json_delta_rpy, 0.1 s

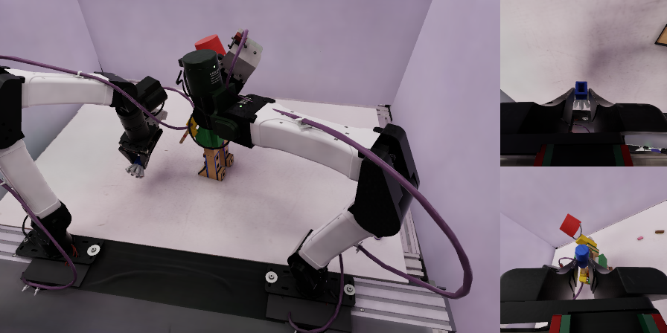R 283 -52 345, 100 4 -8, 0 -86 -51, 22. L 255 187 83, 25 7 -97, -14 -98 -11, 30. Camera -346 -219 727, 70 11 -71, 15 -99 0

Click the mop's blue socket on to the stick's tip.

{"right": {"grip": 0.12}, "left": {"position": {"x": -1.5, "y": -2.5, "z": 0.7}, "rotation": {"roll": 0.7, "pitch": -3.6, "yaw": -1.3}, "grip": 0.13}}
